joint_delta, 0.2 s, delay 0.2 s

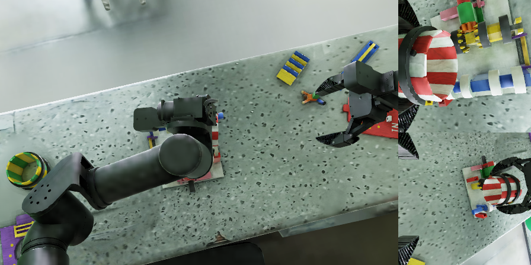R joints -57 -91 55 -114 -43 28 64, 401 -329 212, 14 55 -82, 97 -25 0, 105. L joints -62 8 -74 -100 145 -72 89, 440 -91 123, 12 -25 -96, 97 -15 16, 95. Camera 148 -13 1018, 31 -5 -95, -17 -99 0

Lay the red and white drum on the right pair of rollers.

R500500500500500500500499 L472483510562586465477459
